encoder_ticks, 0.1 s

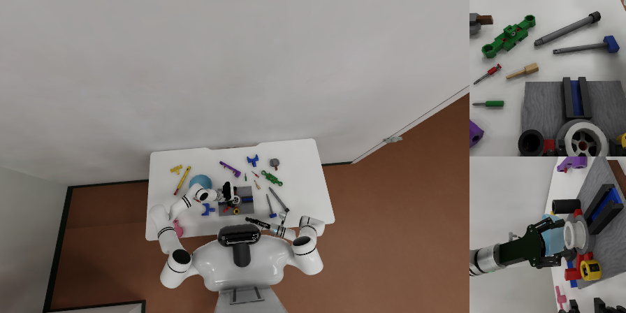R joints 23 107 -55 47 -91 -93 77, 163 -65 95, 42 89 -17, -9 -15 -98, 23. L joints -45 -95 139 79 -80 -51 44, 291 9 87, -1 -50 -87, -100 1 0, 57. Camera 74 11 1396, 36 -2 -93, -10 -100 -1
2315,3263,1421,2583,1008,993,2919,23,1532,964,3624,2948,1143,1468,2549,57

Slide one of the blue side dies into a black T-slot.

2428,3183,1447,2800,1062,1044,2774,23,1537,1012,3607,3001,1126,1445,2534,58
